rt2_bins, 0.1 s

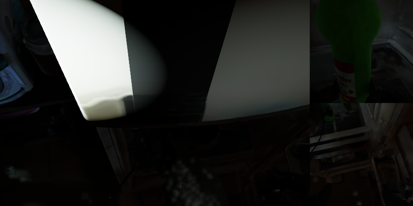R 243 -309 256, 48 0 -88, 0 -100 0, 89. L 637 -104 73, 88 1 -47, 1 -100 -1, 53. Camera 35 -14 1091, 39 2 -92, 6 -100 0

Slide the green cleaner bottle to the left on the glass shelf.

0 128 128 128 128 128 128 0 130 133 128 128 128 130 217
